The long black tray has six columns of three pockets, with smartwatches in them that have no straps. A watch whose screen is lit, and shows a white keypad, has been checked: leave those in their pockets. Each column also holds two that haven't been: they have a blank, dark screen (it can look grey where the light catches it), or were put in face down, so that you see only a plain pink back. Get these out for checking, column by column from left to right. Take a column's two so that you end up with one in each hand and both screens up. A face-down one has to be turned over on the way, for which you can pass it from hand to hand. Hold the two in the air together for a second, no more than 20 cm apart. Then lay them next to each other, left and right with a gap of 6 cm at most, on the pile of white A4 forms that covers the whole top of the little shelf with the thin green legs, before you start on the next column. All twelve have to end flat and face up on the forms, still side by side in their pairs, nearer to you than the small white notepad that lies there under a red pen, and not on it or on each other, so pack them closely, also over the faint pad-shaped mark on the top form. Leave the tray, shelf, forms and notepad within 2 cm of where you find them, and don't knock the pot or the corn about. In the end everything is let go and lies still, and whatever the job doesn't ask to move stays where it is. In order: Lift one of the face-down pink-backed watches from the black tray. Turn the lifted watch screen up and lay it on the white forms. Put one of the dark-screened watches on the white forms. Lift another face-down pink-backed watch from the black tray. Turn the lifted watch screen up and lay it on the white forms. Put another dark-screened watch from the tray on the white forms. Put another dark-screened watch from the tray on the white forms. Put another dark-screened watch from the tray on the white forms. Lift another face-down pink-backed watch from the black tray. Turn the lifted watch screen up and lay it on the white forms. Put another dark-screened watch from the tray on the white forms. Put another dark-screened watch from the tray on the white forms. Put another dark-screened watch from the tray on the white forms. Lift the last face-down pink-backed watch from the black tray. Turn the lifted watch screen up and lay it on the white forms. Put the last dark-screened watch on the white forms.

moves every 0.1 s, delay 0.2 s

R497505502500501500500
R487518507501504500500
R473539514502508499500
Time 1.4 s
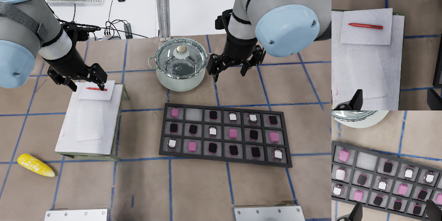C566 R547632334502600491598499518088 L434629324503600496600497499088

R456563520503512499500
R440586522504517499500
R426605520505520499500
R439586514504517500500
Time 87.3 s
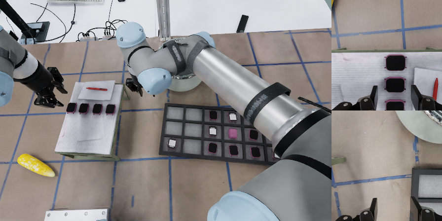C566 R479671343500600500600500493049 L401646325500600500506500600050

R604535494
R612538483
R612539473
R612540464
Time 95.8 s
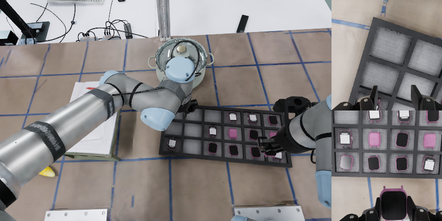C566 R576652280500600500600500494038 L510681318500600500598500518050

L576534438500529501500
L569533439501527501500
L551526451501521501500
L535518465500514500500
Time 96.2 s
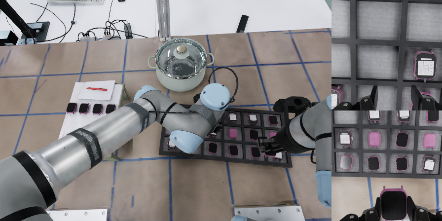C566 R576652280500600500600500494038 L531690303500600499600500491050

L522512478500509500500
L512507488500505500500
L506504494
L503502497
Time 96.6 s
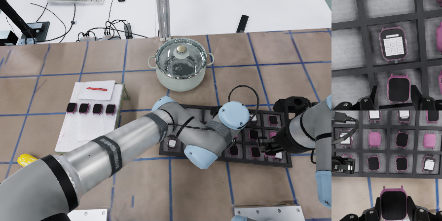C566 R576652280500600500600500494038 L541695294500600500598500478050

L502501498
hold
hold
hold
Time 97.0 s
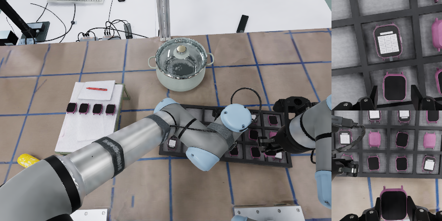C566 R576652280500600500600500494038 L542695293500600500597500476050

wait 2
L499504498
L500508496
L500513496
L500518496
L500518497
L499518498
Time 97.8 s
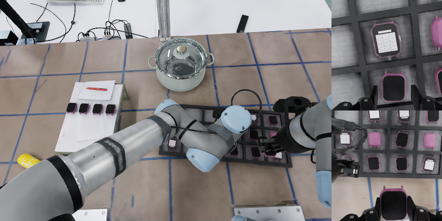C566 R576652280500600500600500494038 L543697292500600500597500476050

L499514499
L499510499
L499506500
L499504500
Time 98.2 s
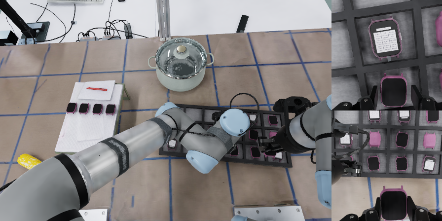C566 R576652280500600500600500494038 L543701291500600500597500476050

L500502500500500500469
L500501500500500500469
L500500500500500500469
hold
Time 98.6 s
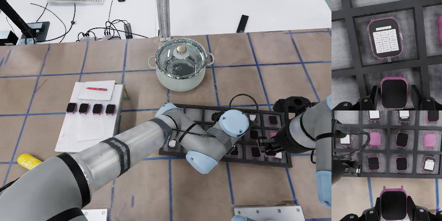C566 R576652280500600500600500494038 L543702291500600500597500476050

L500499500500500500481
L500499500500500500481
L500491500500500500481
L500484500
L500474500
L500466500
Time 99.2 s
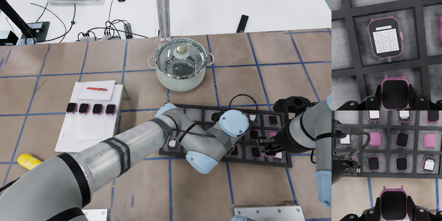C566 R576652280500600500600500494038 L542702291500600500597500476038

L498451499
L496438498
L493427496
L490420494
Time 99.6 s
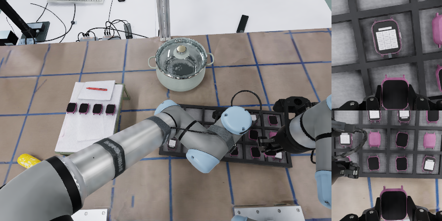C566 R576652280500600500600500494038 L542695291500600500597500476038

L486417492
L483416491
L481420490
L480425490
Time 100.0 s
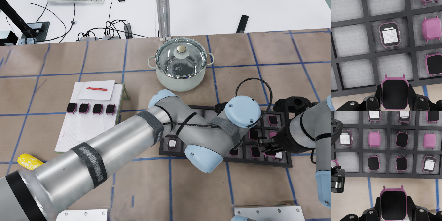C566 R576652280500600500600500494038 L540677290500600500597500476038

L481437490
L483447492
L488463494
L493476496
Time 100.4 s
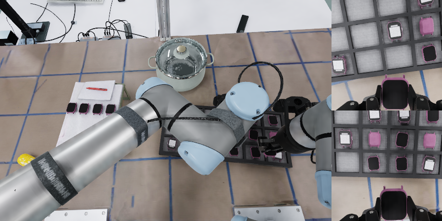C566 R576652280500600500600500494038 L535660287500600500597500476038

L496486498
L498492500
L499495500
L500496501
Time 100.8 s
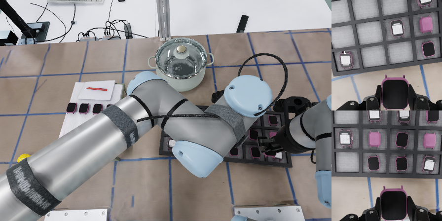C566 R576652280500600500600500494038 L533653286500600500597500476038

L500497501
L500498501
hold
hold
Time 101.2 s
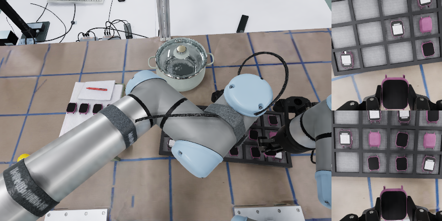C566 R576652280500600500600500494038 L533652286500600500597500476038

hold
hold
hold
hold
hold
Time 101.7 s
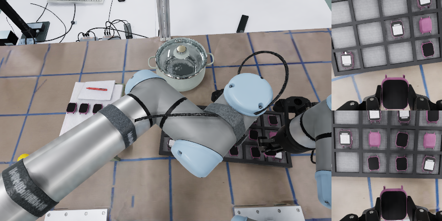C566 R576652280500600500600500494038 L533652286500600500597500476038

hold
hold
hold
hold
